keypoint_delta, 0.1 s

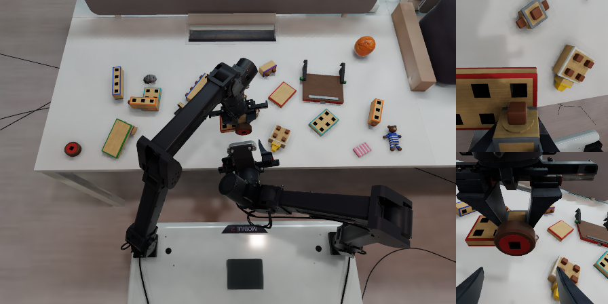R 63 750 312, 2 28 96, 97 -25 5, 71. L 52 763 399, 26 97 2, 96 -26 3, 31. Camera 907, 1 93 36, 100 -1 0

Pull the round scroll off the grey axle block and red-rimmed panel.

R491502501508491505499492501 L500500500471507499530491501
